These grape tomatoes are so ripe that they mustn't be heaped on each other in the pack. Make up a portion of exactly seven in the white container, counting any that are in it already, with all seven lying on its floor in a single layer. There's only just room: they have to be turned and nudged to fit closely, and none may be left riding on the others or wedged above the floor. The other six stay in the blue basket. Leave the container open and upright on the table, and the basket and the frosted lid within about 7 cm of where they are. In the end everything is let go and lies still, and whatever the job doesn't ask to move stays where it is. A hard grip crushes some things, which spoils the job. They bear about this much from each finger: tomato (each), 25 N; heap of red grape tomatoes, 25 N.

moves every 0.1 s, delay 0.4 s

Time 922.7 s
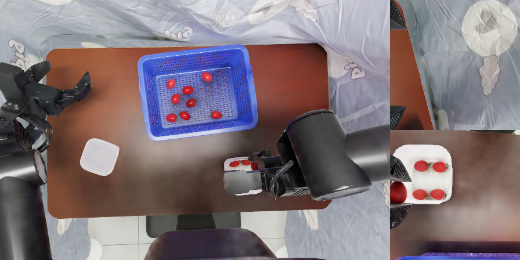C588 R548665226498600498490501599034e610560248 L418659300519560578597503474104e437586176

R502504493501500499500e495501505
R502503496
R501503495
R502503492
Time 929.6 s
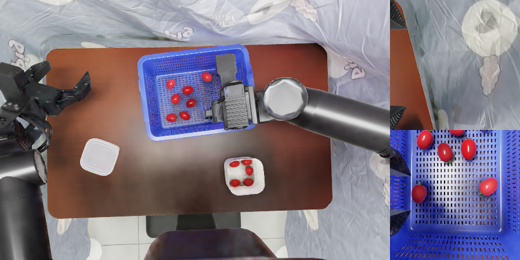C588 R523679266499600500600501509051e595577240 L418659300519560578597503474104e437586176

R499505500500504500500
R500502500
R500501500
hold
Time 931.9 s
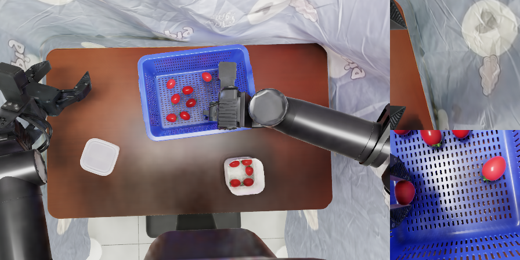C588 R523692267500600500600500497036e590581238 L418659300519560578597503474104e437586176

R501476500
R501470501501492501500
R501470500501484502500
R503470498501480502500
R504471497501480502500
R506472494501481501500e514489505
R506472492501481501500e513489503
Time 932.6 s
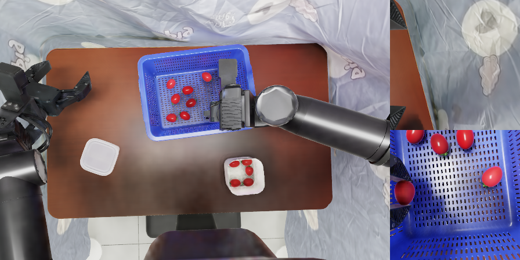C588 R523682266498600499600502508036e594578239 L418659300519560578597503474104e437586176

R507475488501481502500
R509477486501481502500
R512483481501481501500
R513488478501481500500
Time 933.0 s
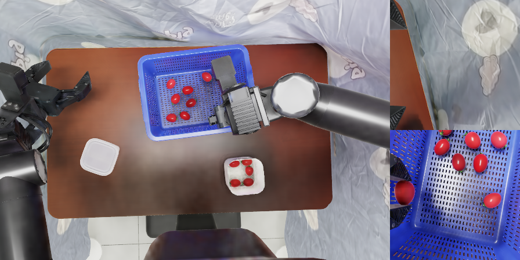C588 R524670262496600499593504536036e600573242 L418659300519560578597503474104e437586176

R515494474501480500500
R514497473501480500500
R515500472501481500500
R514502472500481500500
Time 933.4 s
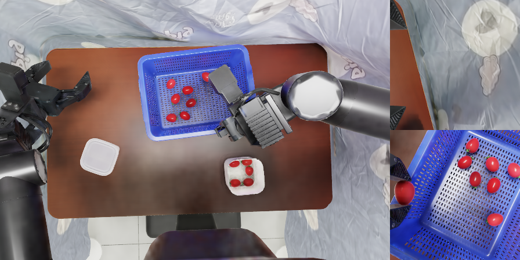C588 R528663255495600499580505560036e606569243 L418659300519560578597503474104e437586176

R515504472500481499500
R514505473501481499500
R515505471500480499500
R515505471500480499500
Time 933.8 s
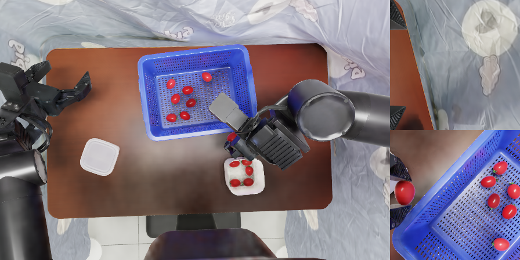C588 R534663245494600500560504580036e609566242 L418659300519560578597503474104e437586176

R514505472500481498500e502501495
R514505472500482498500e501501497
R507503480499489499500
R507502482499490499500
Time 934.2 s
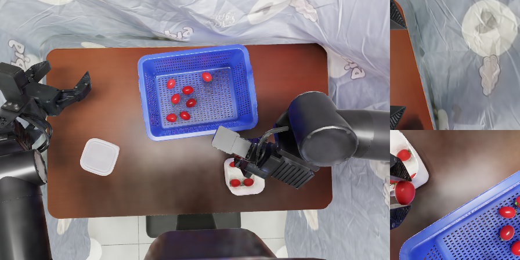C588 R540665235496600500536501593036e611565241 L418659300519560578597503474104e437586176

R507503486500489499500
R507503482499489499500
R505502487500491500500
R504501490500492500500
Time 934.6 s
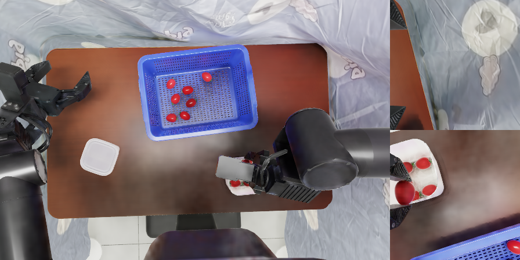C588 R544667227498600500518500598036e611565240 L418659300519560578597503474104e437586176

R504500491499493499500e495497511
R503501493500493499500e494497513
R503502496501493499500
R504502494500494499500
